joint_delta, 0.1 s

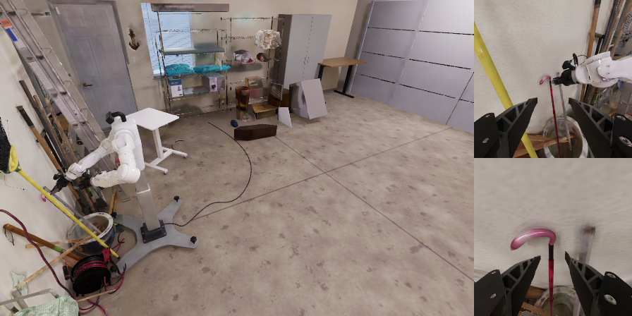R joints -56 -73 35 -70 60 15 -36, 612 -54 761, 84 12 -53, 7 -99 -10, 47. L joints 110 -9 -63 -132 -53 -8 16, 374 135 898, 78 -55 -31, -58 -82 -1, 59. Camera -158 1796 1974, -34 -77 -54, -92 40 0

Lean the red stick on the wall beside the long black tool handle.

R501485497517496491498501 L500500500500500500500501
